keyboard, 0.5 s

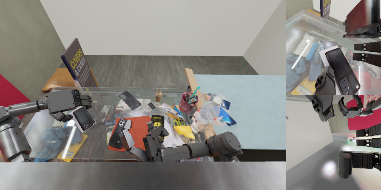R 3 400 194, -39 -14 91, 51 79 34, 95, tips -59 -42 149, -88 -148 147, -66 -171 144, -6 -90 64. L -360 572 373, -17 98 12, 63 2 77, 75, tips -58 70 137, -72 152 129, -51 179 130, -11 105 32. Base. Head 0 50. Camera 632, 0 77 64, 100 0 0

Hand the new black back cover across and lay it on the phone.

R> z2 L> a1 f29 z14 thumb 0 -4 2 index -4 8 1 middle -4 8 -1
